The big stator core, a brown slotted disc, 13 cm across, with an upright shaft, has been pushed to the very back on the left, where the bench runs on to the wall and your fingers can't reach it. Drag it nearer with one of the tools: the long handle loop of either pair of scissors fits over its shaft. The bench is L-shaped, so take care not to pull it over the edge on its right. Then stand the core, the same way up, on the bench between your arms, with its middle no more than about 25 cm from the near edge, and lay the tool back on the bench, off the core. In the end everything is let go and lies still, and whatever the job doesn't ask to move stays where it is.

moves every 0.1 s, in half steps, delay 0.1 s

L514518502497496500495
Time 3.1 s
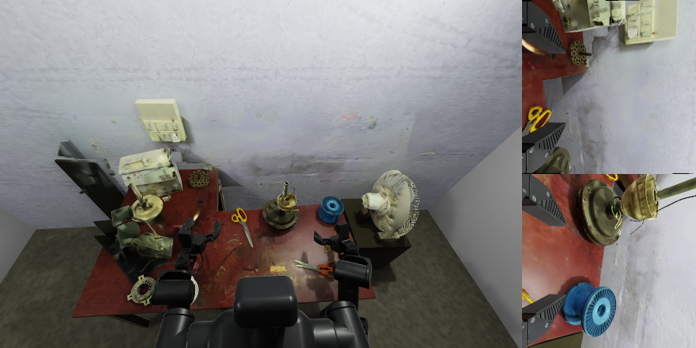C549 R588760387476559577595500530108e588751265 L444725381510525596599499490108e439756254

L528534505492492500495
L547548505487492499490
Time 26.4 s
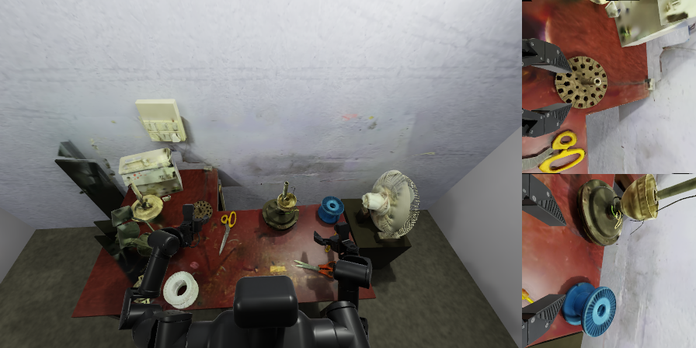C549 R588760387476559577595500530108e588751265 L423768404495571570600503504054e403736283

L486496512
L490496507
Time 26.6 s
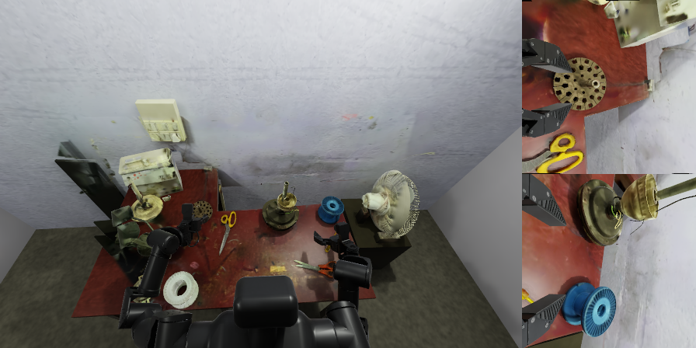C549 R588760387476559577595500530108e588751265 L423768405495571570600503504054e402735283

L495494506
L496494504
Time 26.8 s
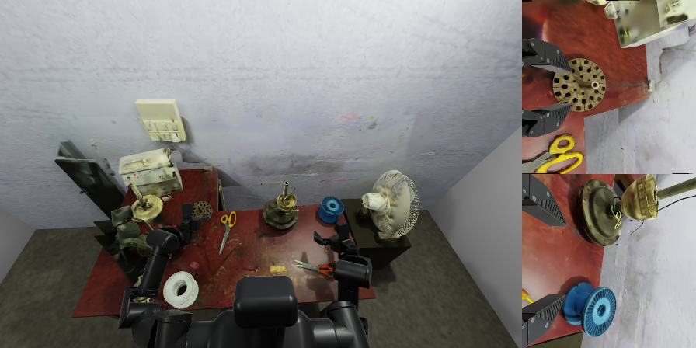C549 R588760387476559577595500530108e588751265 L422768405495571570600503504054e402735283

L495494506
L496494504
L496494504
L496494504
L496494504
L496494504
L494494503
L496496502
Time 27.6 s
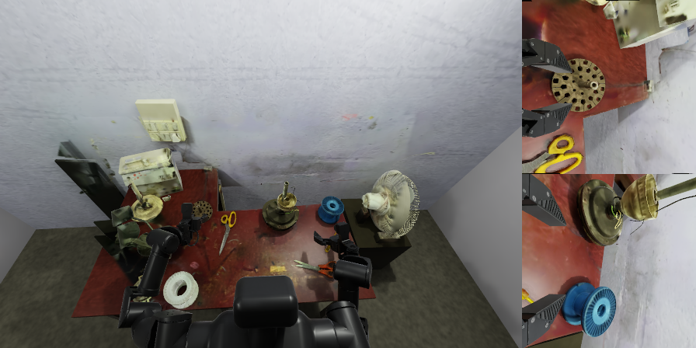C549 R588760387476559577595500530108e588751265 L422768405495571570600503504054e402735284

L497498500
L499496501
L499496501
L499498501
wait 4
L496506519500500503496
L494512536
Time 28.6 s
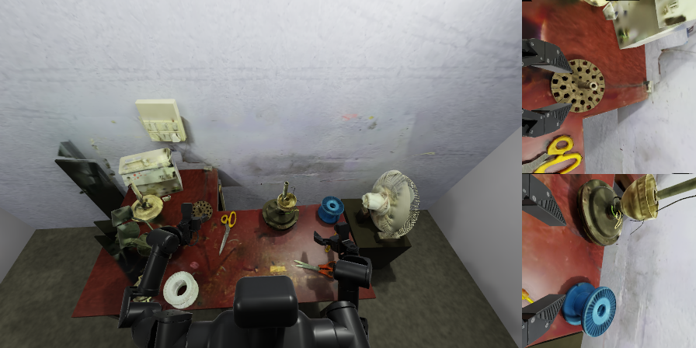C549 R588760387476559577595500530108e588751265 L422768406494571570600504505054e402735284

L499516540500500500488
L498516534500500500489
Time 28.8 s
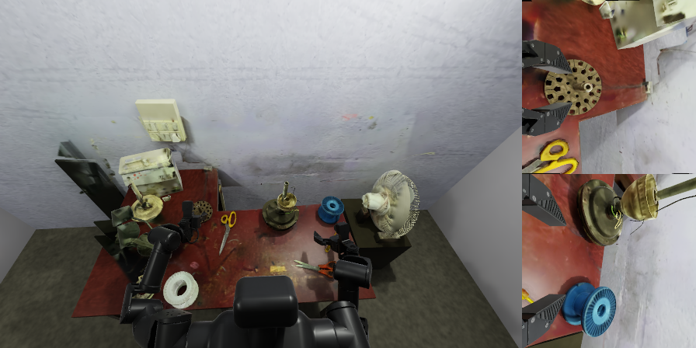C549 R588760387476559577595500530108e588751265 L421769410493571570600505505050e403734287

L500514527499500499492
L499510521
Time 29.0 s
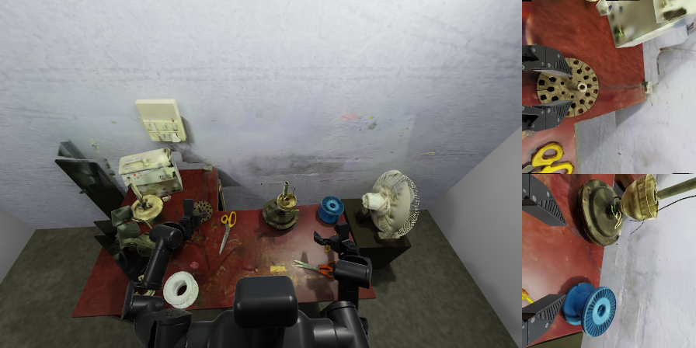C549 R588760387476559577595500530108e588751265 L421771414493571570600505505042e404733290

L499506518500500500493
L501506514500502500493
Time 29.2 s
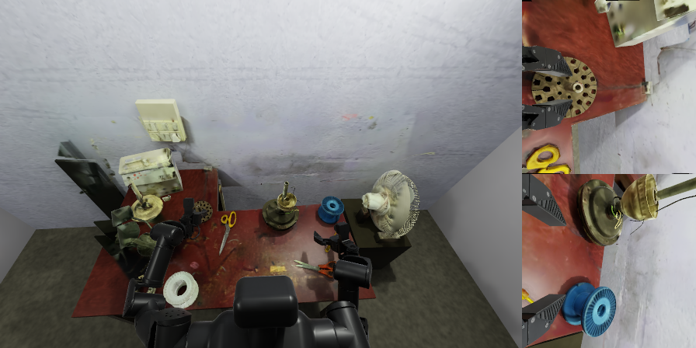C549 R588760387476559577595500530108e588751265 L420772415493571570600505505040e404733291

L501506514500502500495
L498506514
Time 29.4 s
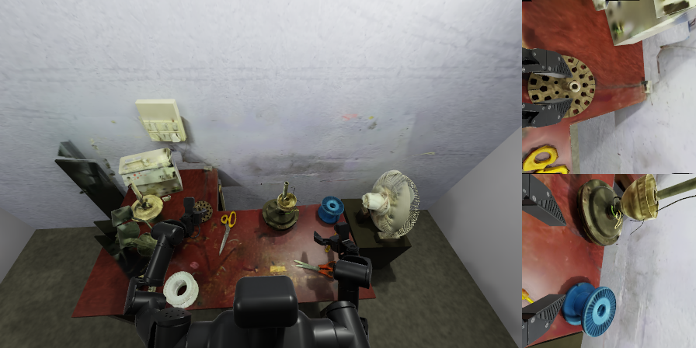C549 R588760387476559577595500530108e588751265 L420773417494571570600505504035e405732292

L499506513
L502506513
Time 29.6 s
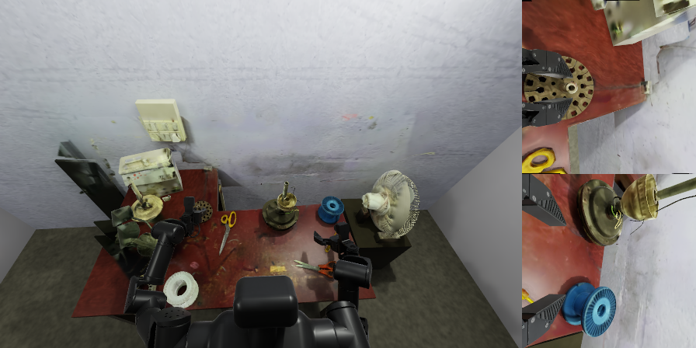C549 R588760387476559577595500530108e588751265 L420773418493571570600505504035e405732293

L502504507500500500465
L501500501500500500466
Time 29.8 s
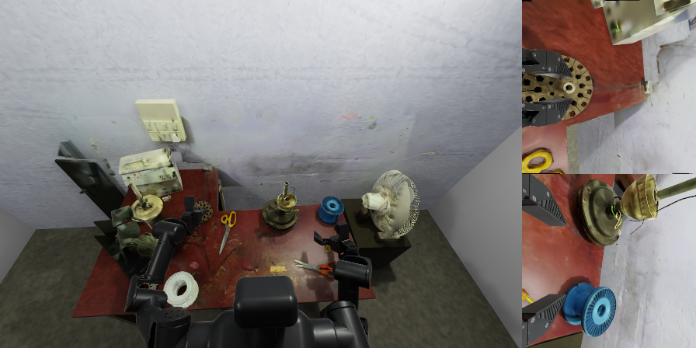C549 R588760387476559577595500530108e588751265 L420774419493571570600505504030e405732294

L501500501500500500476
L503500500500500500484
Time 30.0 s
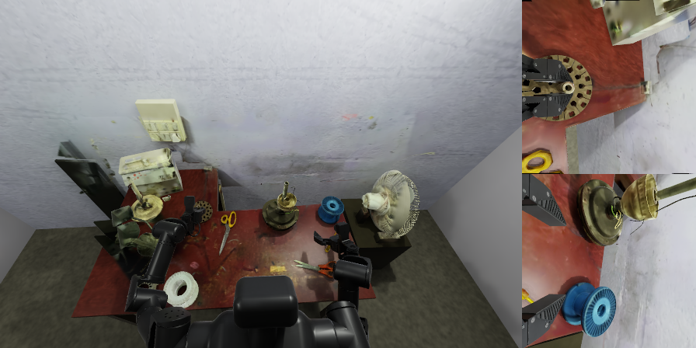C549 R588760387476559577595500530108e588751265 L420774419493571570600505504017e405732294

L503500500500500500484
L503500500500500500484
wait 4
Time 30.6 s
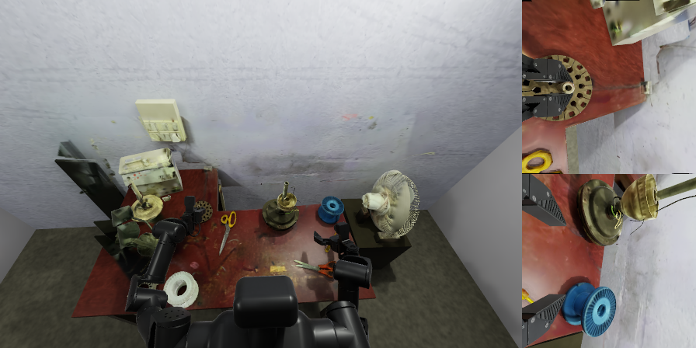C549 R588760387476559577595500530108e588751265 L420774419493571570600505505017e405732294

L506476497
L510452493
L521430484503504497490
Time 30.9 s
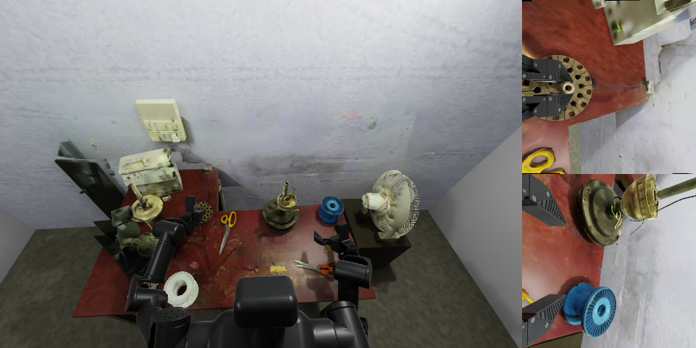C549 R588760387476559577595500530108e588751265 L422773416493574567600506503017e406732294

L526408483507506498490
L530418479511506500490
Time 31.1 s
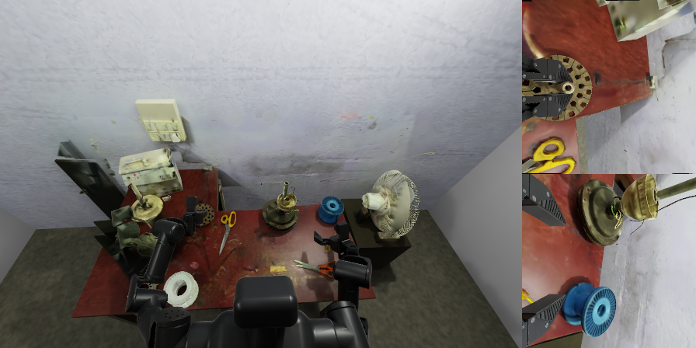C549 R588760387476559577595500530108e588751265 L426768412496575567600505500017e405732293

L533446473511508500490
L540472463507510498490
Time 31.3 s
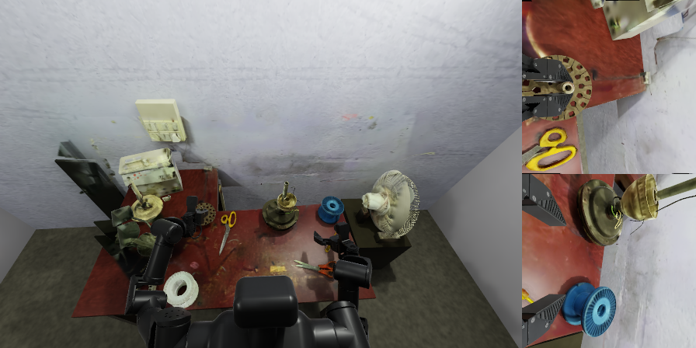C549 R588760387476559577595500530108e588751265 L428765410497573568600505498017e405732292

L541476462507510498490
L534470466508510500490e476496470
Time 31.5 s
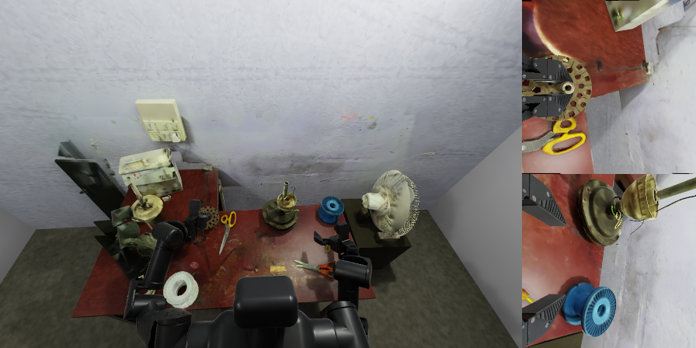C549 R588760387476559577595500530108e588751265 L434765405501574568600505493017e404734289

L534470466508510500490e472490471
L536474465507510501490
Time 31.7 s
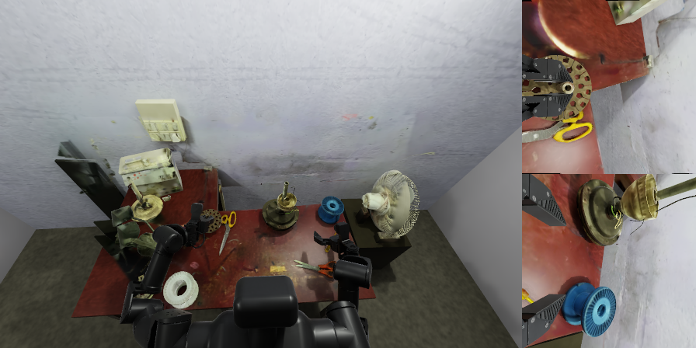C549 R588760387476559577595500530108e588751265 L438765400504573568599504489017e403734286

L541478462506510500490
L543476463507510498490
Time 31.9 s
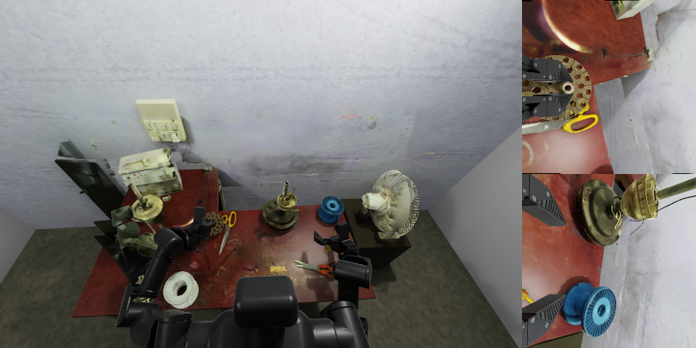C549 R588760387476559577595500530108e588751265 L442765395507573568599505485017e401734283

L537474466508510500490
L537474466507510498490e478488477
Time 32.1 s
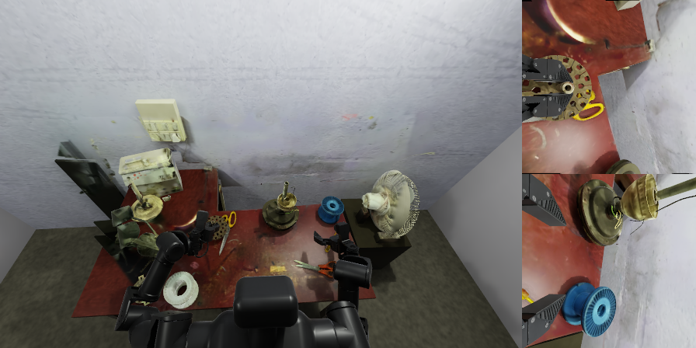C549 R588760387476559577595500530108e588751265 L447765389510573567598505480017e401735280

L540474463507510498490e478488480
L540478463506510500490
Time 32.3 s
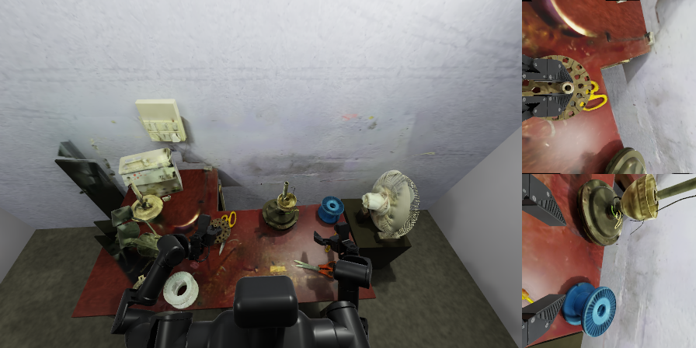C549 R588760387476559577595500530108e588751265 L451765385513573567597504476017e399735277

L544482462506510500490
L545480463507510498490
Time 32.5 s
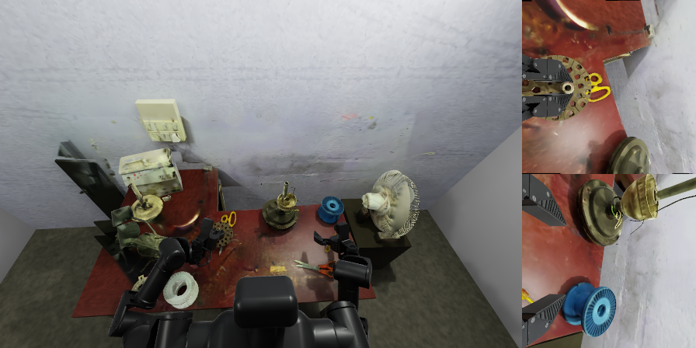C549 R588760387476559577595500530108e588751265 L456765380516573566596505472017e398735275

L544480462507510498490
L544480462506510497490e490492485
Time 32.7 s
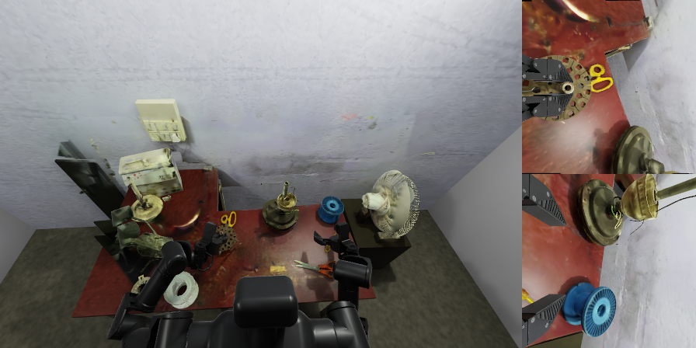C549 R588760387476559577595500530108e588751265 L462765373519573566594505467017e398735272

L544480462504510498490e490492488
L544482462506510500490
